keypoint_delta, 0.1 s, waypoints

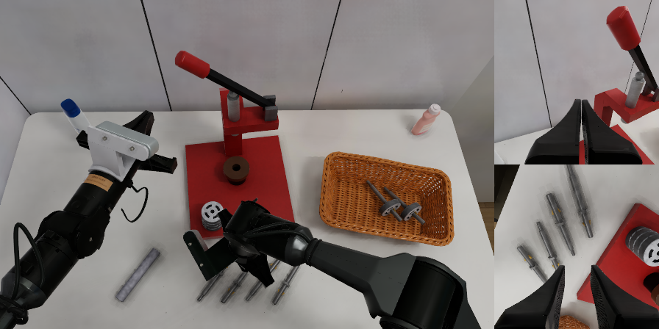R -5 798 216, -4 100 7, -55 -8 83, 27. L -166 552 378, 31 13 94, 95 0 -31, 0. Camera 927, 0 88 47, 100 0 0

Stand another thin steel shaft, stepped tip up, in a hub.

R442521473520499510495500500 L499500499501499501501499501
